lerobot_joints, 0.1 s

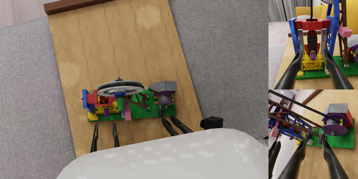R joints -45 -47 107 -26 112 -23 -58, 208 -75 108, 81 45 -37, 12 -76 -64, 25. L joints 15 12 -32 -6 -5 22 -21, 218 73 119, 98 -17 0, -17 -98 0, 33. Camera 163 17 781, 19 -4 -98, -20 -98 0
{"right_j1.pos": -44.7, "right_j2.pos": -47.1, "right_j3.pos": 107.0, "right_j4.pos": -25.8, "right_j5.pos": 112.1, "right_j6.pos": -23.5, "right_j7.pos": -58.3, "right_grip.pos": 66, "left_j1.pos": 15.2, "left_j2.pos": 11.8, "left_j3.pos": -31.6, "left_j4.pos": -6.4, "left_j5.pos": -4.6, "left_j6.pos": 22.4, "left_j7.pos": -21.3, "left_grip.pos": 89}

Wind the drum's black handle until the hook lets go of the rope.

{"right_j1.pos": -43.9, "right_j2.pos": -46.9, "right_j3.pos": 106.0, "right_j4.pos": -26.5, "right_j5.pos": 114.4, "right_j6.pos": -24.4, "right_j7.pos": -58.7, "right_grip.pos": 68, "left_j1.pos": 15.2, "left_j2.pos": 11.8, "left_j3.pos": -31.6, "left_j4.pos": -6.4, "left_j5.pos": -4.6, "left_j6.pos": 22.4, "left_j7.pos": -21.3, "left_grip.pos": 91}
